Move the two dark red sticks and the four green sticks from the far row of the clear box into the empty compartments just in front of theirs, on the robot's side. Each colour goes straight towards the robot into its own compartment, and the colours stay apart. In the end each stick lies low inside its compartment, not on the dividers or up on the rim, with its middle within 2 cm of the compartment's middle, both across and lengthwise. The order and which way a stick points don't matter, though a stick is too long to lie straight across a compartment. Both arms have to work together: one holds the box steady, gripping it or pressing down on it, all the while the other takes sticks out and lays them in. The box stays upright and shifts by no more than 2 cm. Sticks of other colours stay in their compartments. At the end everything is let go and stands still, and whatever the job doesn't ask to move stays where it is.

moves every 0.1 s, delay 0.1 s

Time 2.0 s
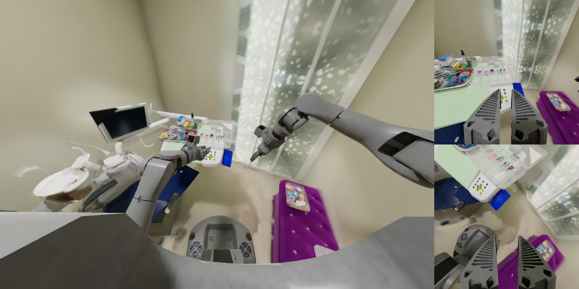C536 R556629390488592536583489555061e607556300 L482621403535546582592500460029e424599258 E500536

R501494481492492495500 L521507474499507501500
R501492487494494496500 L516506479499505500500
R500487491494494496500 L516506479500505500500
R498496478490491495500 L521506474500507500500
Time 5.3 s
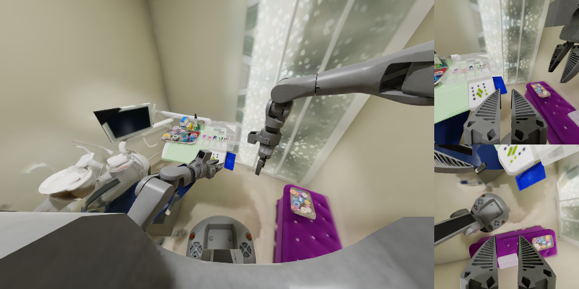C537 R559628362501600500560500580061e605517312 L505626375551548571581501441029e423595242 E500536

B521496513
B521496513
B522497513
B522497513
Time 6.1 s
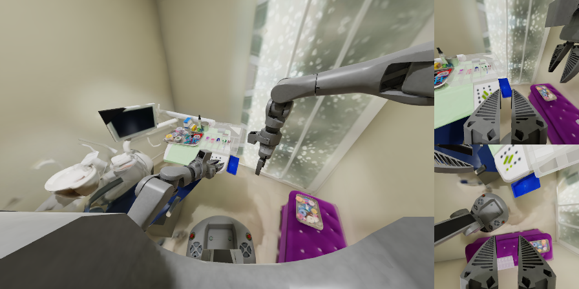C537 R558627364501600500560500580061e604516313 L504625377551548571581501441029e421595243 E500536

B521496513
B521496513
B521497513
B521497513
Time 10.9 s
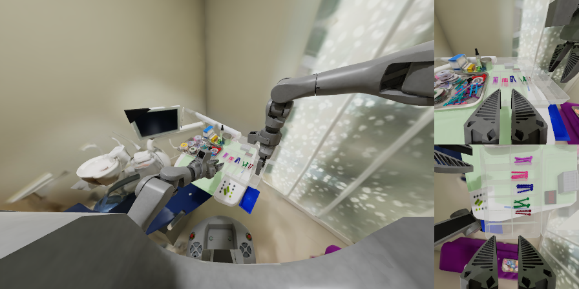C536 R564627366501600500560500580061e610516315 L510625378551548571581501441029e427595245 E500536

B517500509
B512500505
B507501502
hold
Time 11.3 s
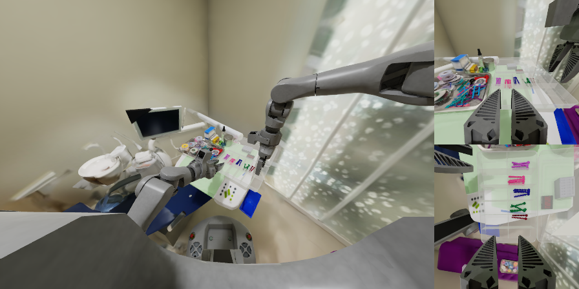C536 R559624365501600500560500580061e606513315 L505623377551548572581501442029e423592243 E500536

hold
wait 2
R499503506 L502507508
R499505511500501500500 L505514517
R500510519500502500500 L507516525
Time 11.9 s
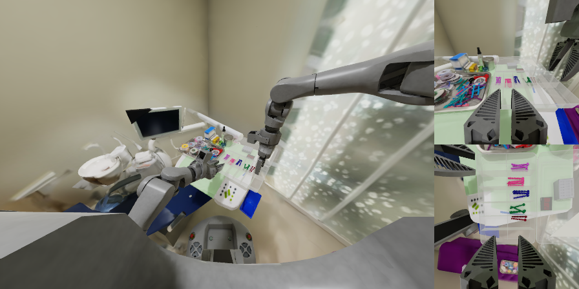C536 R558624366500600500560500580061e605513315 L506626379551548571581501441029e424592245 E500536

R500514520e485496509 L507514526
R499512514500502500500e487492507 L505508519
R495503519 L504506513
R497504519 L505507509
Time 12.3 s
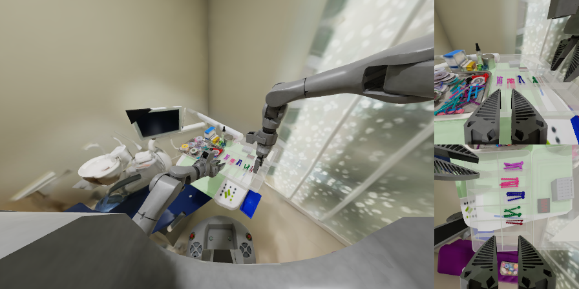C536 R558629372500600499562501578061e600513318 L508632386551548571581501441029e426593251 E500536

R500507515501501500500 L505507507
R500509509 L504505506
R500507505e491496504 L502502505
R500506504e490494504 L502500504
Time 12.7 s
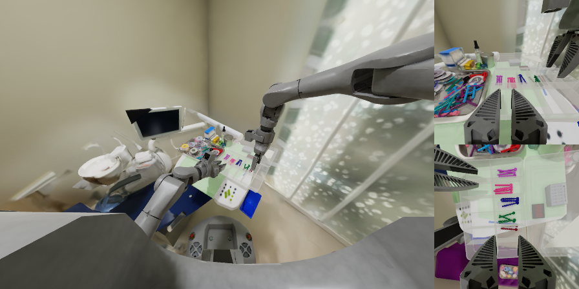C536 R558631377500600500563500578061e596513320 L509635388551548571581501442029e427593253 E500536

R496499510500501500500 L502500504
R498500509 L502501504
R500504505 L502501504
R502506504 L503501503
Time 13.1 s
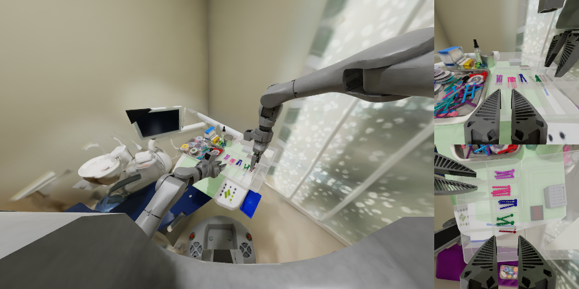C536 R557631380500600500564500577061e593512321 L510637389551548571581501442029e427593253 E500536

R501505504 L502501503
R501504502 L501499503500500499494
R502503500 L501498502500500499494
R502503499 L502497501501500499488
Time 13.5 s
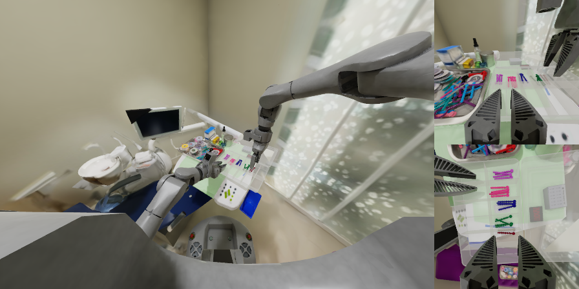C536 R557632382500600500564500577061e592513322 L510638390551548571581501442025e428594254 E500536

R502503500 L502497501500500499488
R502502500 L501498500500500499490
L501499500500500499493
L502498500500500499495
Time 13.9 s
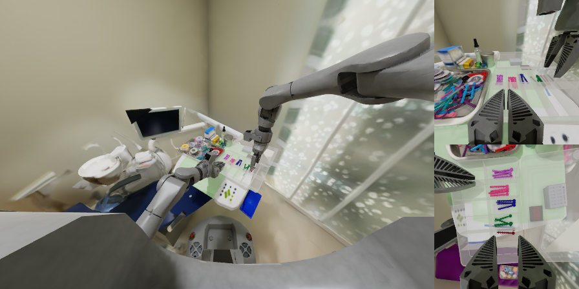C536 R558633382500600500564500577061e592514322 L510637390551548572581501442006e428594254 E500536

hold
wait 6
R499507500
R498513499
R499510499
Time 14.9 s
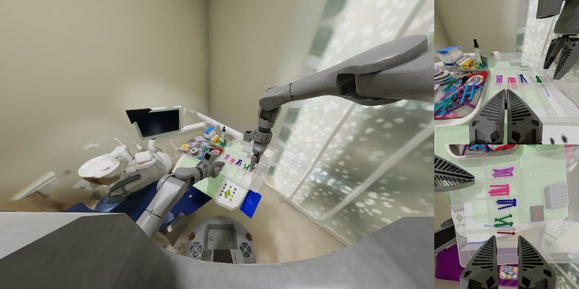C536 R558635382500600500564500577061e592515322 L510637390551547572581500442002e428594254 E500536

R499509500
R499510501
R499510500
R500507500
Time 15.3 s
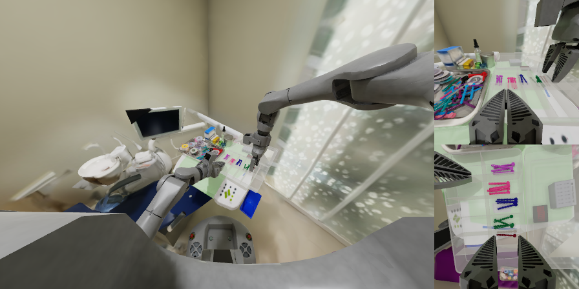C536 R557639381500600499564501577061e591517322 L510637390551547572581500442002e428594254 E500536

R500506500
R501507501
R500507501
R500504500
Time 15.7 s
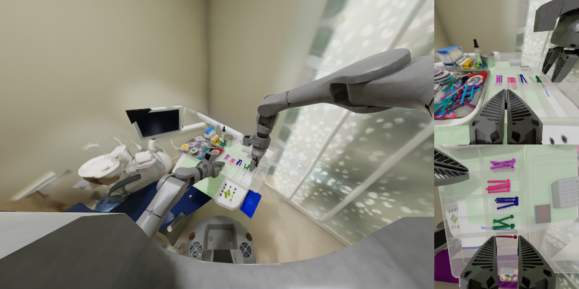C536 R557642381500600499564501577061e591519323 L510637390551547572581500442002e428594254 E500536

R500503500
R500503500
R500503500
R501503499
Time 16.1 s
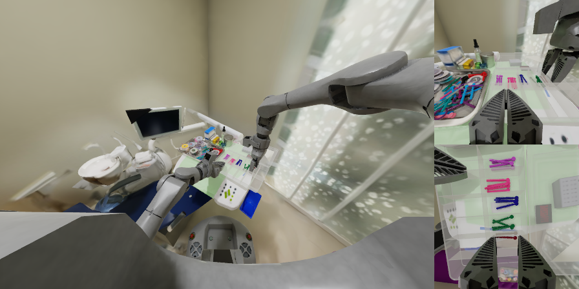C536 R557642381500600500564500577061e590520323 L510637390551547572581500442002e428594254 E500536

R501502499
R500502499
R500502499
R500502499
R500502499
R500502499
R500502499
R500502499
R500502499
R500502499
R500502499
R500502499
R500502499
R500500500
R500498500
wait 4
R500499500500500500495
R500499500500500500495
R500499499500500500492
R499499499500500500492
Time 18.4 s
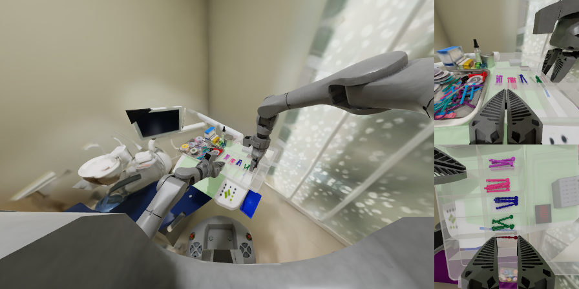C536 R558642382500600500564500577055e591520323 L511637390551547572581500442002e428594254 E500536

R499499499500500500492
R499499499500500500495
R499499499500500500495
R499496499500500500506
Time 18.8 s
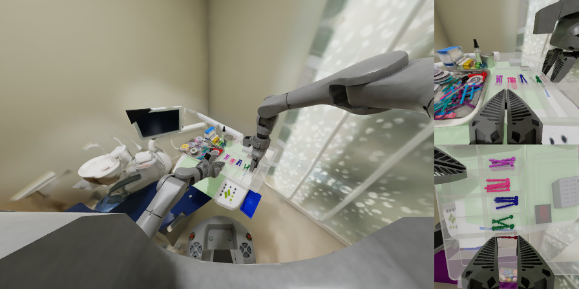C536 R558642382500600500564500577054e591519322 L511637390551547572581500442002e428594254 E500536

R499493500
R499485500
R499478500
R498476500
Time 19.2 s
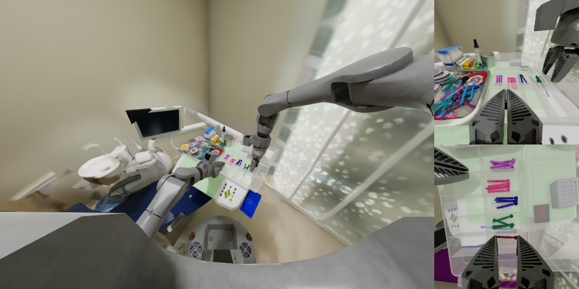C536 R558640381501600500563500577054e591518322 L511637390551547572581500442002e428594254 E500536

R497477501
R497485501
R497492500
R497496499
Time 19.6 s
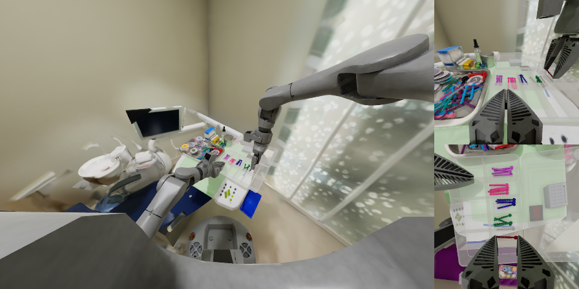C536 R558634382501600500563500577054e592514322 L511637390551547572581500442002e428594254 E500536

R497496500
R497496501
R497496501
R497497500
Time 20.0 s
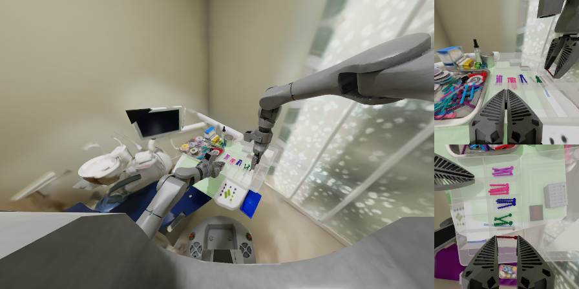C536 R558633381501600500564500577054e592514322 L511637390551547572581500442002e428594254 E500536

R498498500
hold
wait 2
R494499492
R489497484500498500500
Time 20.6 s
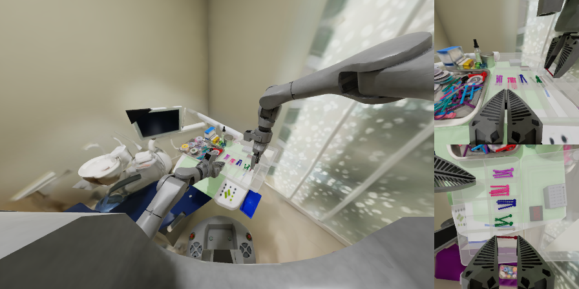C536 R557633381500600500564500577054e592513322 L511637390551547572581500442002e428594254 E500536

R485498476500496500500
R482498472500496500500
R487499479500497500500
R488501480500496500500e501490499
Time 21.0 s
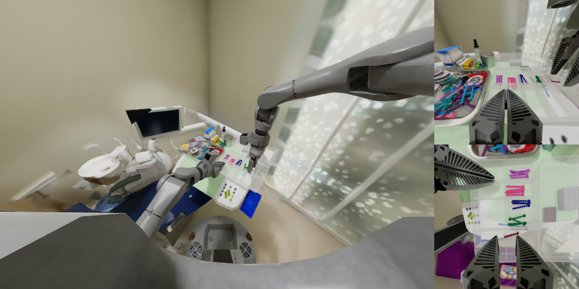C536 R550632372500600500560500580048e595511321 L511637390551547572581500442002e428594254 E500536

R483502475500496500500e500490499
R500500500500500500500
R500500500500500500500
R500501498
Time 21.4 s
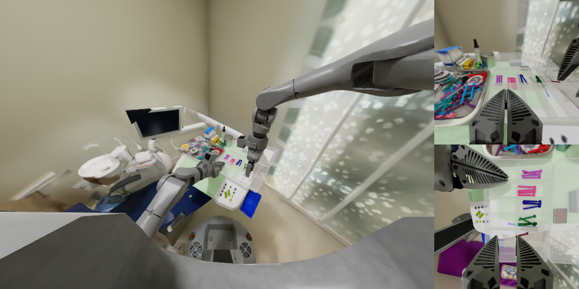C536 R547632366499600499558501581049e595509320 L511637390551547572581500442002e428594254 E500536

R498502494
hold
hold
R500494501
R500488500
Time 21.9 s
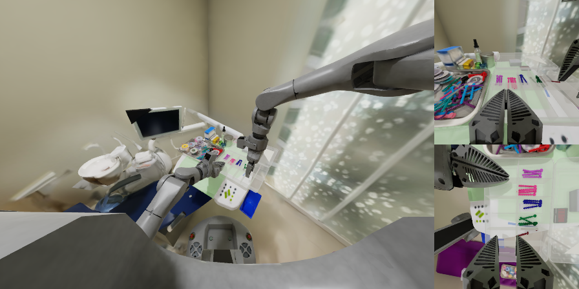C536 R546632365500600499558500582049e595509320 L511637390551547572581500442002e428594254 E500536

R500491501501504500464
R501497502502508500464
R503500504503513501484
R503501505504517501505e510495494
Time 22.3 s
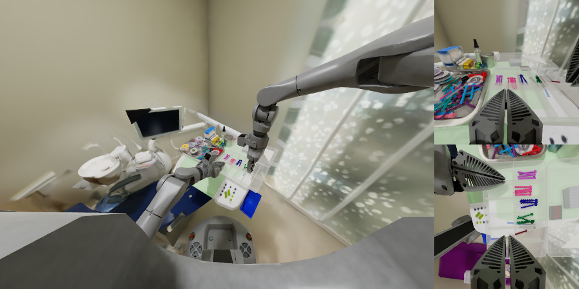C536 R547629366500600501564499576010e596507320 L511637390551547572581500442002e428594254 E500536

R503502505505518501500e511494494
R504500508506518500500
R505500507506519501500
R505501506505519501500
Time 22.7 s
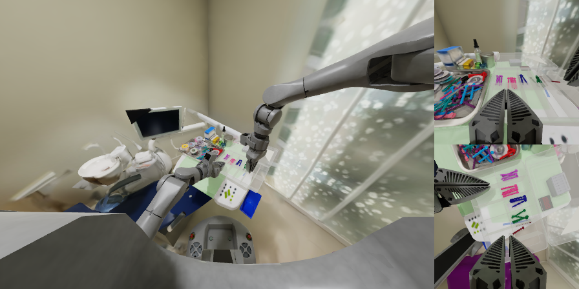C536 R547629367500600508582496557012e600506317 L511637390551547572581500442002e428594254 E500536

R505501505505518501500
R505501505505518500500
R504501505505519501500
R504502505505519501500
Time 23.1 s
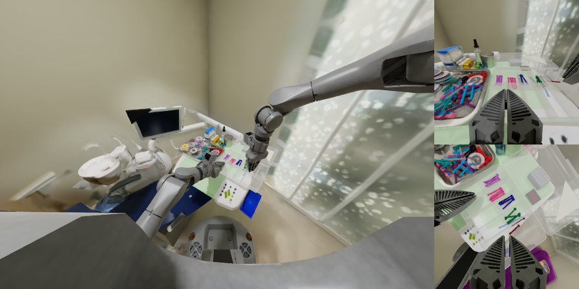C536 R548629369501599515594494533012e605506314 L511637390551547572581500442002e428594254 E500536

R505502504505519501500
R505502503505519500500
R505503502504519500500
R505505501504519501500
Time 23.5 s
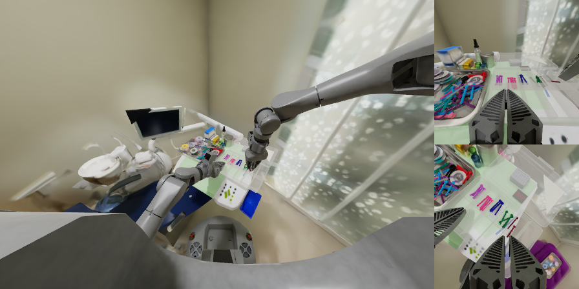C536 R549628371505597522600493506012e607507313 L511637390551547572581500442002e428594254 E500536

R504504502504519501500e498497501
R503504502504519501500e495495503
R503501505505519501500
R504501504505519501500
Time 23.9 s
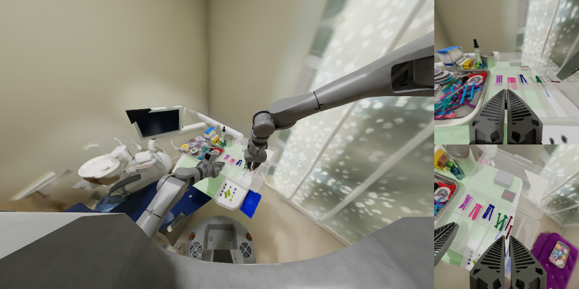C536 R550629372510596525598496478012e607507313 L511637390551547572581500442002e428594254 E500536

R504503502505519500500
R503504501504519500500
R502504500503515501500
R502504499503512501500
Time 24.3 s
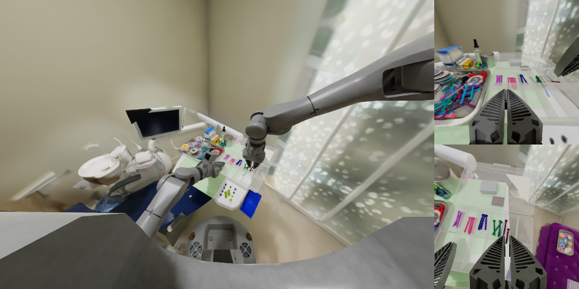C536 R551629374516594529588499453012e605509315 L510637390551547572581500442002e428594254 E500536

R501504498501507500500
R501504497
R501503498
R501503499
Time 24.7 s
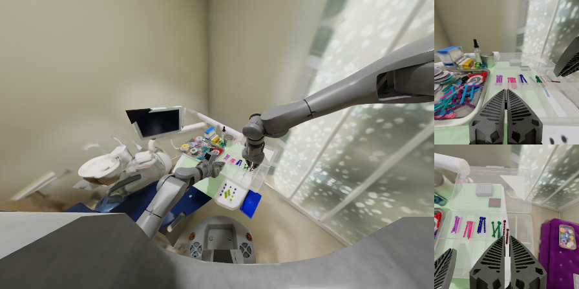C536 R551629374518594529584500446012e604511316 L510637390551547572581500442002e428594254 E500536

R501503499
R501502499
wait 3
R500504501
R499508501
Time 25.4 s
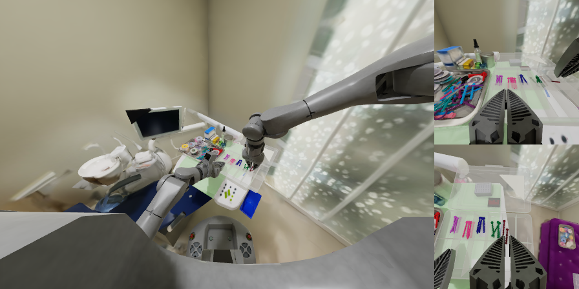C536 R552630374519594529584500446012e604512316 L510637390551547572581500442002e428594254 E500536

R499511501
R500512502
R501510502
R502508501
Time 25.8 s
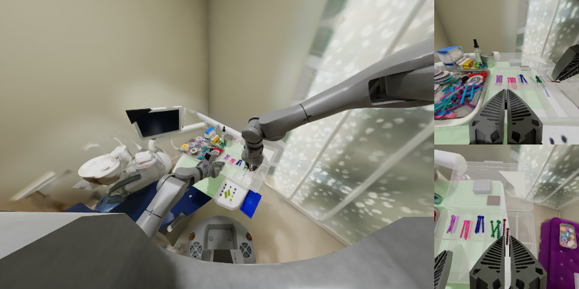C536 R551634374518594528584500446012e603514316 L510637390551547572581500442002e428594254 E500536

R502506501
R502504501
R502503501
R501502501
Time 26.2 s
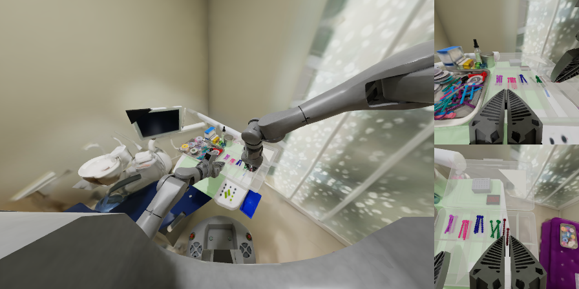C536 R551635375518594528584500446012e602515317 L510637390551547572581500442002e428594254 E500536

R501502501500500500495
R502502500500500500495
R501501500500499500495
R501501500500499500495
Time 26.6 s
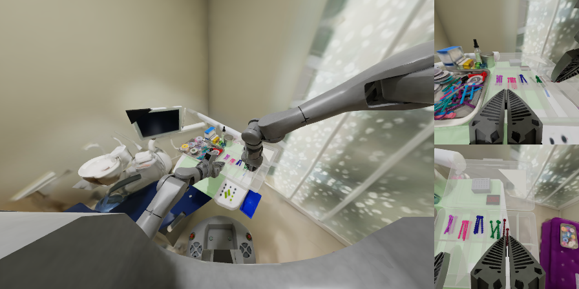C536 R551636375518594528584500445005e602515317 L510637390551547572581500442002e428594254 E500536

R500500500500500500495
R500500500500500500495
R500497500500500500506
R501493500
R501484500
R501477500
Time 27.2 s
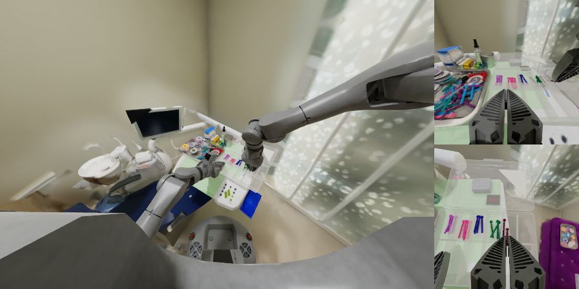C536 R552634374518594528584500446005e603514316 L510637390551547572581500442002e428594254 E500536

R499475500
R498475500
R498485500
R498493501
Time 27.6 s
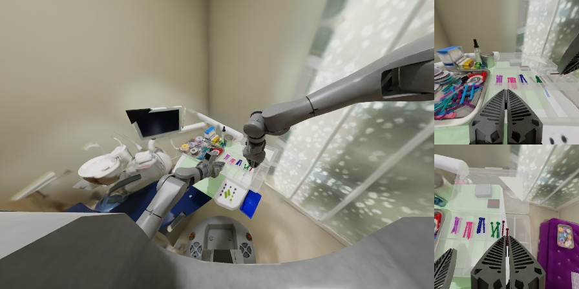C536 R552627374519594528584500446005e605510315 L510637390551547572581500442002e428594254 E500536

R498497500
R498497500
R498497500
R499498500
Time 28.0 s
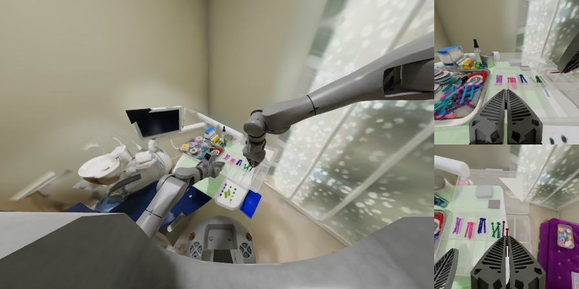C536 R552626374518594528584500446005e605509315 L510637390551547572581500442002e428594254 E500536

hold
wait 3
R497498495
R494497489
R491497482
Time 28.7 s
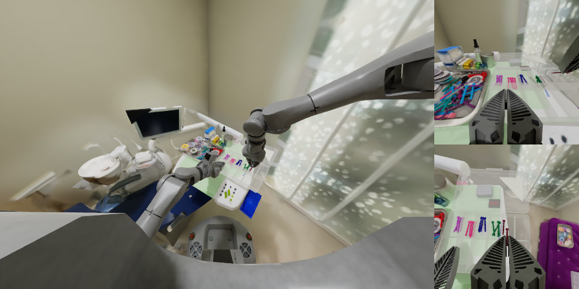C536 R551625372518594528584500446005e605509315 L510637390551547572581500442002e428594254 E500536

R488499477
R487503476
R488507477
R492515482
